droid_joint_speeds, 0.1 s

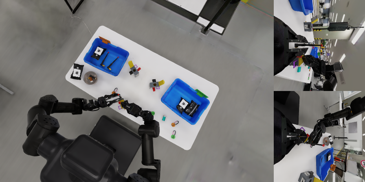R joints -2 -20 28 -108 13 19 66, 309 59 92, -3 84 -54, 100 4 0, 0. L joints -11 48 -77 -74 31 -59 13, 341 113 92, 76 -65 2, -65 -76 2, 21. Camera 292 -82 1152, 15 9 -98, 52 -85 0

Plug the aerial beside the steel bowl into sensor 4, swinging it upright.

[0.02, -0.06, -0.05, -0.34, -0.01, 0.34, 0.12, 1.00, 0.11, 0.20, -0.01, -0.15, -0.12, -0.13, 0.12, 0.80]
